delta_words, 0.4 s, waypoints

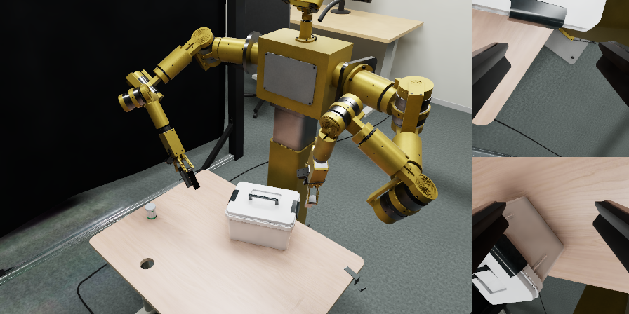R -156 842 1037, 41 84 -35, -42 52 75, 71. L 238 787 929, 0 93 38, 6 -38 92, 71. Camera 1000, 0 56 83, 100 0 0

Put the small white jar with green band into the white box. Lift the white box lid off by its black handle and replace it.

R right 0 open 1 L left 121 up 13 away 50 tipnear 19 cw 12 tipleft 2 open 1
